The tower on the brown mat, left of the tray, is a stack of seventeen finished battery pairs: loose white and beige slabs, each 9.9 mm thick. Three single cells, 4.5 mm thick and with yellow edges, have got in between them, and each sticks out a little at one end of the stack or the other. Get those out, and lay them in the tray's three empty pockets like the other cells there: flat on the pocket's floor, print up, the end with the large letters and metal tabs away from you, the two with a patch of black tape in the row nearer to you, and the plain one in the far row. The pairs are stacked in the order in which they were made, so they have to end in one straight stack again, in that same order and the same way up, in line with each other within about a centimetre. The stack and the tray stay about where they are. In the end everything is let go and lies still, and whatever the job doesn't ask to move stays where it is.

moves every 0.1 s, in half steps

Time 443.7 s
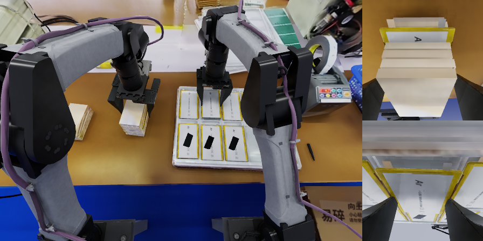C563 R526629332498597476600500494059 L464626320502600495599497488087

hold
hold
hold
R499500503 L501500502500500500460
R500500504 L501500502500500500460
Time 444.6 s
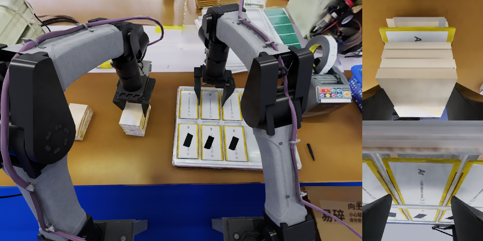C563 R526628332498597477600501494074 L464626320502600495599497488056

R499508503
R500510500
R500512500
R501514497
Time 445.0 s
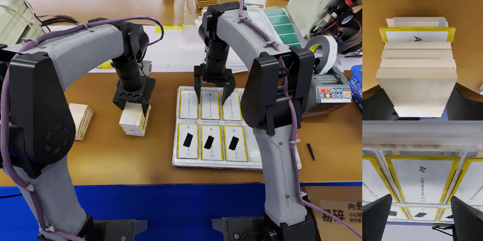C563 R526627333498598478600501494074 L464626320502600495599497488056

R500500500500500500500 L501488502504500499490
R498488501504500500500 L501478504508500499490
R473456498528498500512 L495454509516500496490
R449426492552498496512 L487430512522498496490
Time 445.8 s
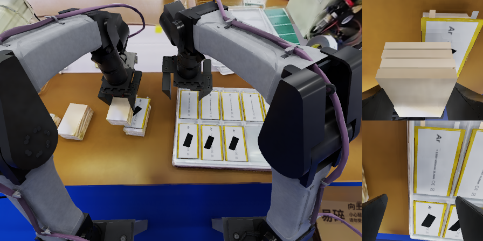C563 R500616329495596526600505500086 L453620321504600499600496493056

R377490452573522484500 L354460524501508502490
R382486459578526484500 L352468533503512501490
R391494481570526487500 L367484527499514503490
R399506500561526491500 L383494519494514502490
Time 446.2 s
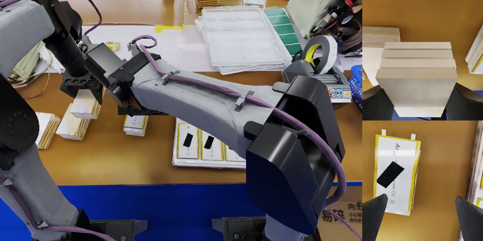C563 R473617318499582557600502499086 L430617325504600497600496495056

R428534518539524491500 L418492516496514501490
R452552530525520492500 L444488516501514502490
R480540530518516497500 L468486513501512504490
R493524525517510500500 L484486509501510504490
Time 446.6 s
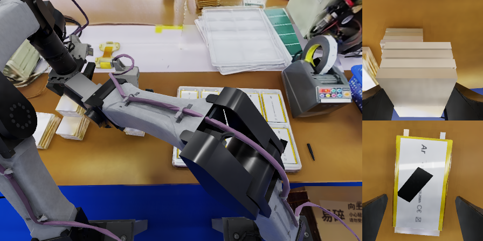C563 R464627320505577564600499493086 L422617326504600495599495491056

R501504519515508500500 L490490506501506502490
R510502513511506496500 L491490506
R514506507509506494500 L491490506
R513506506507504495500 L491490506
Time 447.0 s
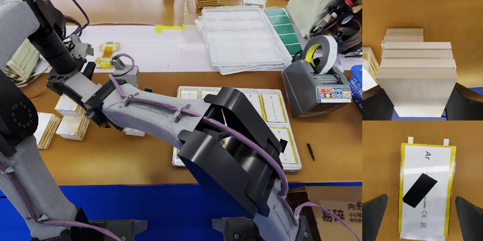C563 R464626321505575566600501491086 L421616326504600495599495490056

R513506506507504495500 L493492505
R513506506506504493500 L494496500
R514508503504504494500 L496498500
R511508500502502495500 L496498500
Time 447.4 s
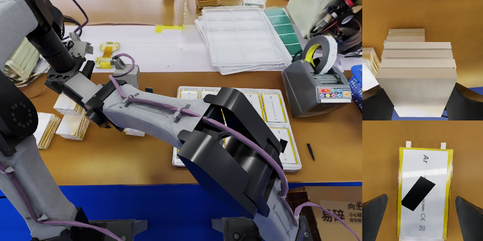C563 R464626322507573568599500490086 L421615327504600495599495489056

R508508499
R502504499
hold
hold
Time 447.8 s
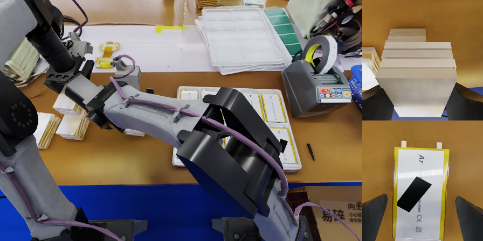C563 R465627322508573568599499489086 L420615327504600495599496489056

hold
R497502499500500500460
R497500499500500500460
R497500499500500500476
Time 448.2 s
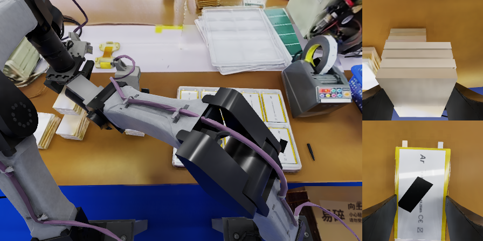C563 R465627322508573568599499489059 L420615327504600495599496489056

R499500498500500500487
R497500499500500500487
R497500499500500500487
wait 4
R497486499501500504490
R496474501502500506490
R501450504504500511490
R507426506509500516490
R538422498508500514490
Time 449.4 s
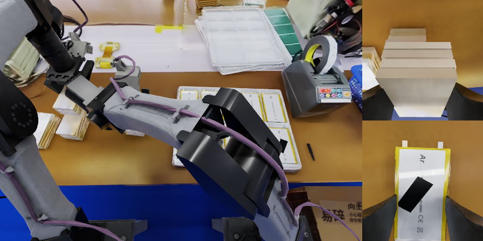C563 R466627322508573568599500489059 L420615327504600495599496489056

R567420490507498512490
R608426479506496509490
R639436477503496507490
R660446470501494502490
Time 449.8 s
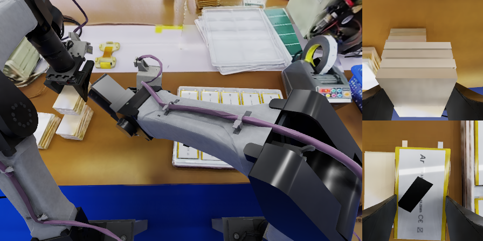C563 R483621317506572569599502489059 L420615327504600495599496489056

R662452468500492500490
R657458463500490500490
R657464461500488500490
R657470461500488500490
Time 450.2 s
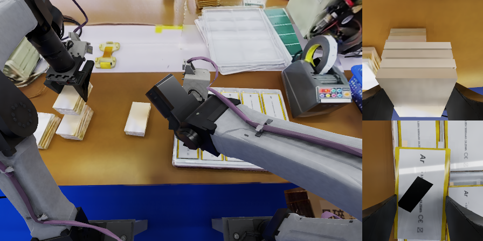C563 R511617310507573568599501489059 L420615327504600495599496489056

R654476460499486498490
R652486459502484499490
R648494456502482499490
R644502455502482499490
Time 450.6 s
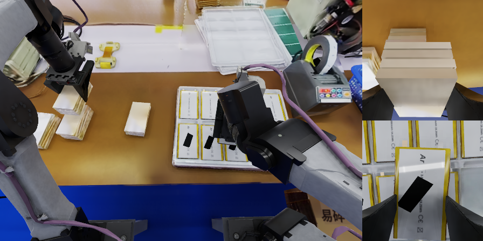C563 R539616303509573567599500487059 L420615327504600495599496489056

R636508457502478499490
R605518462500476500490
R576526470500472500490
R529532482503470501490
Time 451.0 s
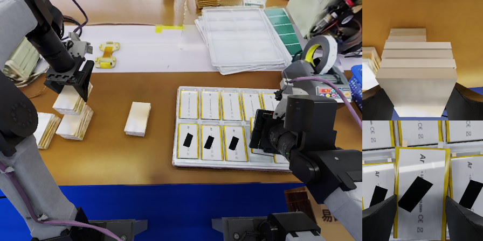C563 R561621297510575566599500486059 L420615327504600495599496489056

R503532492505472502490
R488516498507478501490
R489504500507484501490
R492496501507490501490
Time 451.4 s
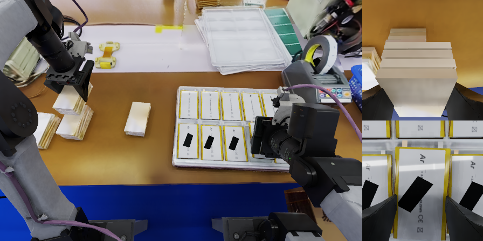C563 R561625297505575566600499493059 L420615327504600495599496489056

R494492502508492503490
R494492502508492503490 L517502500502502499490
R494492502508494503490 L532504498
R494494502505494502490 L568508492504502499490
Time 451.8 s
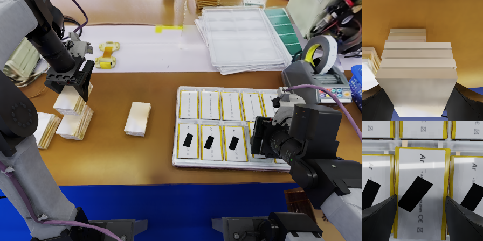C563 R560624297503574567600500495059 L421616327504600495599496489056

R498496501 L601510483504502499490
L643502475507502497490
L663486476514498497490
L665480475517496495490
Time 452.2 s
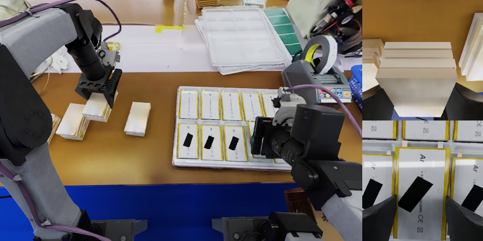C563 R560624297501573568600501497059 L442621325502600496599497484056

L657484474517492495490
L626494471509490494490
L598500471505490496490
L558512479499490496490
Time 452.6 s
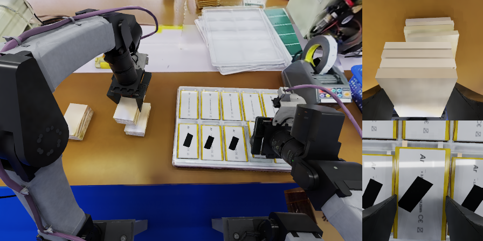C563 R560624297501573568600501497059 L463622322503600500599497484056

L529522482495492498490
L510530483491494499490
L508540482487496501490
L506538483487498501490
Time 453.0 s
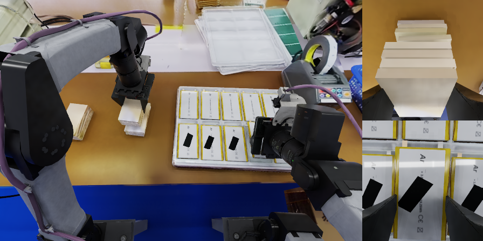C563 R560624297501573568600501497059 L464624322502600498599498488056

L506530483491500499490
L505516485
L505512485
L507510484
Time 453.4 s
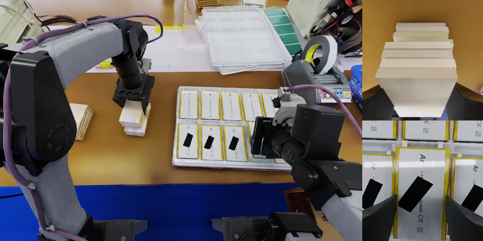C563 R560624297501573568600501497059 L464626321502600496599498488056

L507510484
L506506487
L504502494
L503500497
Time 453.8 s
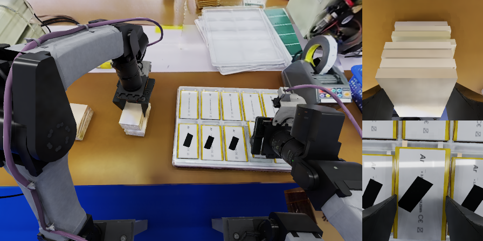C563 R560624297501573568600501497059 L464627320502600495599498488056

L503500497
L503500497
L503500497
hold
hold
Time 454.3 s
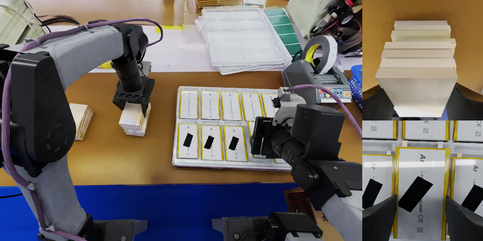C563 R560624297501573568600501497059 L464627320502600495599498488056

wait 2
R499506498 L503488501504500499490
R501514497 L503478501506500498490
R502522495 L506480500
R501524493 L510482498
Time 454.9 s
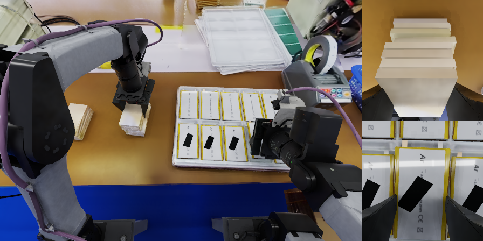C563 R561626297502573569600501496059 L464627319502600495599497489056

R502516495 L508492499503500501490
R500508496 L506500500500500500490
L505500502
L503500501
L503498501
L503500501
L503498503
L503498501
L503500503
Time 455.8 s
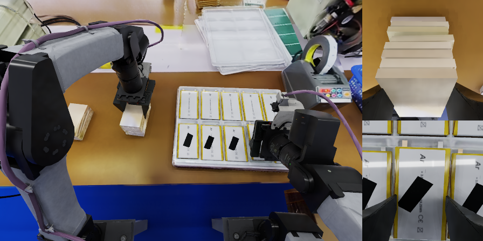C563 R561627296502573568600501497059 L465627319502600495599497489056

L503498501
L503498501
L503498503
L503500503
L503500503
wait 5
R500500500500500500517 L501498502500500500532
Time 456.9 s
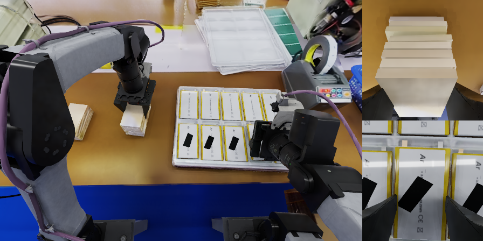C563 R561627296502573568600501497060 L465627319502600495599497489061

R500500500500500500517 L501498502500500500532
R500500500500500500513 L499500503501500502522
L494502502
L494502500
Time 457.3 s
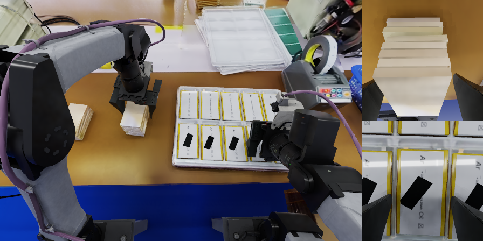C563 R561627296502573568600501497074 L466627319503600496599497489087

L494502500
L494504500
L496504500
R500488504506500500500 L496490500
R500474506513500499500 L496474500
R497436510513500499512 L496442501
R495406509510498498512 L495416504
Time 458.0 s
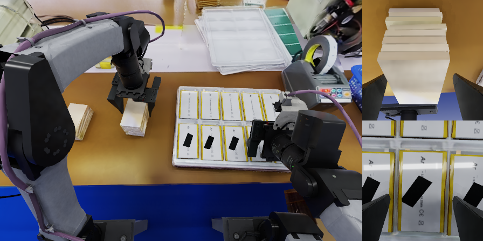C563 R561624295502572569600501497083 L466621318502600493599497489087

R475368529506500500507 L469422508
R458336556511500500500 L444440510508500499500
R441332569508504499500 L397468500
R441348567500510500500 L361480497
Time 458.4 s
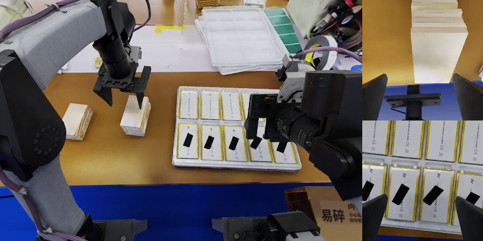C563 R552601302497572569600501503086 L457613320503600495600496491087

R446364560500514500500 L338494489
R456374556503516501500 L333510481498510501500
R470400544506516500500 L337528481498514501500
R481426533506514500500 L344538481498514501500
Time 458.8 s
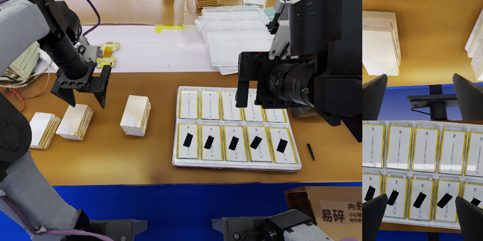C563 R544585309499574567600501501086 L429614319504600497600496494087

R494458517504512500500 L375548479496516501500
R500472511504510500500 L404560480494516500500
R503478507504508500500 L447576480491514499500
R500478506504506499500 L475590482488512498500
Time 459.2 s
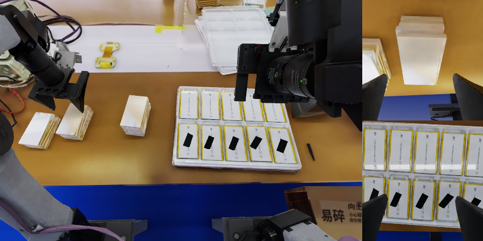C563 R543583310500574567600501499086 L414620319503600501600497491087

R500480506504506499500 L493596477488508496500
R500480506506506498500 L497596477488506496500
R502484506504504499500 L499584477488504496500
R503490503 L499574477488504496500
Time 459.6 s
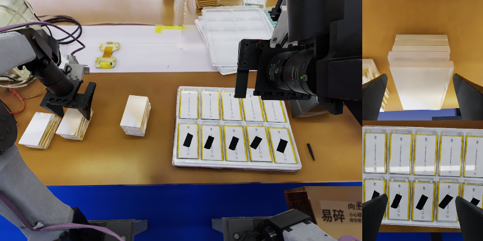C563 R543581311502573568600501497086 L414631319503600500599497489087

R501494502 L499554477488502498500
L500538478490502497500
L498530479490502497500
L499528481491502499500
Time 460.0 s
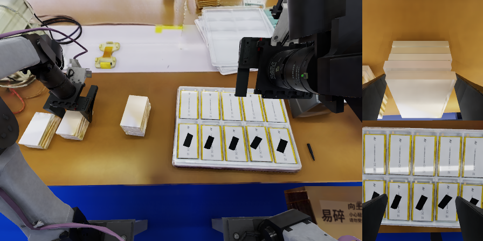C563 R543580311502573568600500496086 L414634319503600499599497489087

L499526481490502497500
L498528479490502497500
L497522482493502499500
L497514488
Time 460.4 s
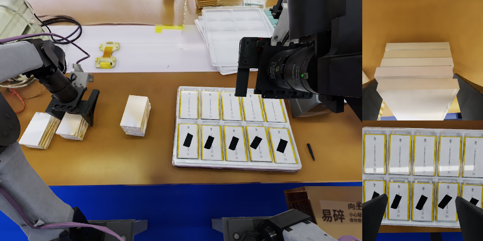C563 R543580311502573568600500496086 L414637317504600495599495488087

L497504497
hold
hold
L498500501500500500460
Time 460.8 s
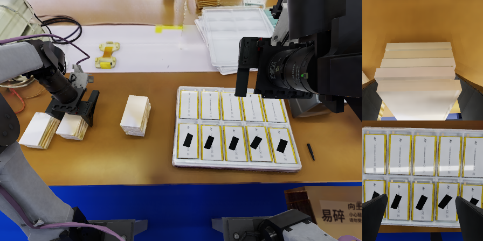C563 R543580311502573568600500496086 L414637316504600495599495488078

L498500501500500500460
L500500500500500500476
L498500501500500500490
L498500501500500500490
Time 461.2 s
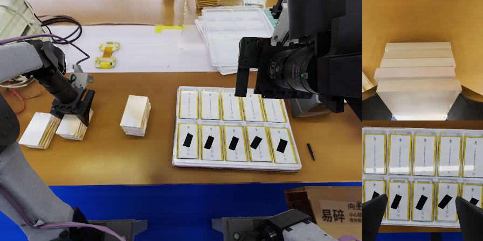C563 R543580311502573568600500496086 L414637316504600495599495488056

L498500501500500500490
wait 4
L500488500
L500474500
L510440504
L519404510
L551370520508500503490
L576350541519500505490
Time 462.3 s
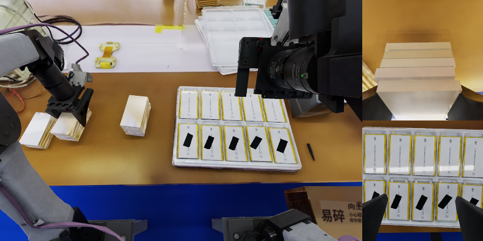C563 R543580311502573568600500496086 L417629313506599486599492488056

L616352542524500506490
L640356537527496504490
L653380533533492502490
L662404528534488499490
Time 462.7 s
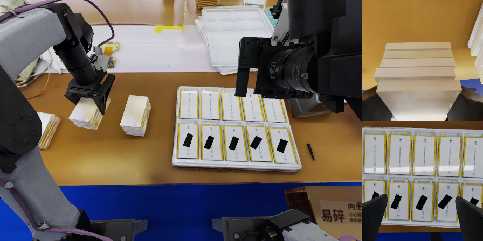C563 R543580311502573568600500496086 L438618318503599488598495483056

L661424520533488496490
L656434519532486494490
L624442515527486493490
L597446511523486493490
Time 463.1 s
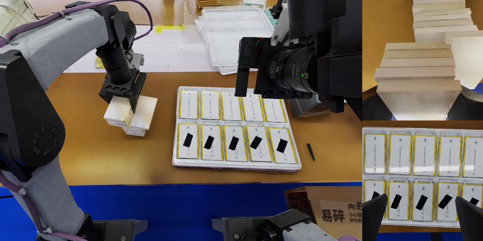C563 R543580311502573568600500496086 L459618319501600493598498483056

L561460512517488495490
L538474513511490496490
L526484511505492496490
L523494510501494497490
